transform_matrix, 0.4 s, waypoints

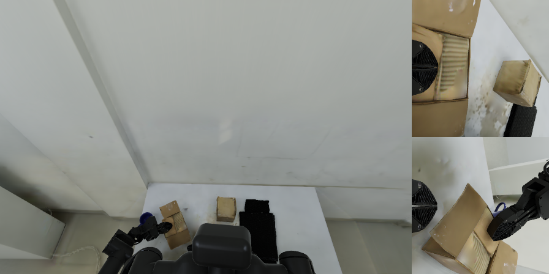R 191 136 95, 30 81 -50, 94 -34 1, 0. L 299 261 117, 39 -66 -64, -87 -50 -1, 0. Camera -54 39 1388, 63 2 -78, 3 -100 0
right matrix: 0.160 0.940 0.302 0.191 0.471 -0.341 0.813 0.136 0.868 0.012 -0.497 0.095; gripper: 0.000
left matrix: 0.315 -0.865 0.390 0.299 -0.554 -0.502 -0.664 0.261 0.770 -0.007 -0.638 0.117; gripper: 0.000

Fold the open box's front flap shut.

right matrix: 0.168 0.939 0.301 0.191 0.469 -0.345 0.813 0.137 0.867 0.005 -0.498 0.076
left matrix: 0.318 -0.865 0.388 0.298 -0.556 -0.501 -0.663 0.261 0.768 -0.005 -0.640 0.115
